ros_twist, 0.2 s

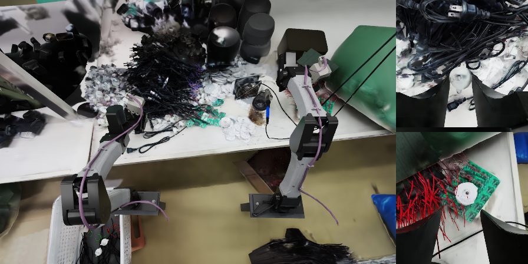R 471 -446 163, 16 -90 -42, -98 -19 2, 62. L 362 291 94, 79 -26 -56, -35 -94 -6, 35. Camera -31 16 920, 37 2 -93, 2 -100 -2

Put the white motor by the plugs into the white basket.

right_twist: {linear: {x: 0.000, y: 0.000, z: 0.000}, angular: {x: 0.00, y: 0.00, z: 0.00}}
right_gripper: {position: 0.062}
left_twist: {linear: {x: 0.004, y: -0.002, z: 0.006}, angular: {x: -0.02, y: -0.02, z: 0.00}}
left_gripper: {position: 0.000}
